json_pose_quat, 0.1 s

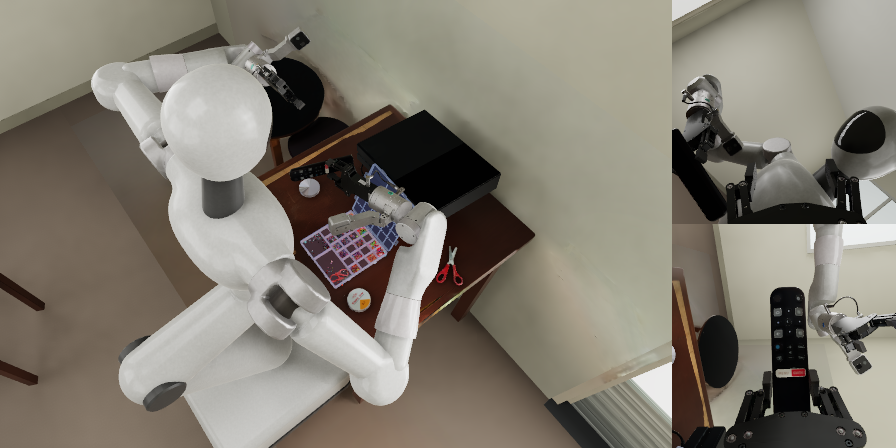R 291 30 351, -19 97 -15, 3 16 99, 37. L 285 191 481, -8 -95 31, -41 32 86, 70. Camera -122 -534 1284, 30 41 -86, 80 -60 0
{"right": {"position": [0.291, 0.030, 0.351], "rotation": [0.082, 0.051, -0.758, -0.645], "gripper": 0.037}, "left": {"position": [0.285, 0.191, 0.481], "rotation": [0.796, 0.566, -0.153, 0.146], "gripper": 0.070}}

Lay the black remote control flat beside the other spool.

{"right": {"position": [0.283, 0.039, 0.369], "rotation": [0.107, 0.048, -0.733, -0.670], "gripper": 0.022}, "left": {"rotation": [0.797, 0.566, -0.153, 0.146], "gripper": 0.071}}
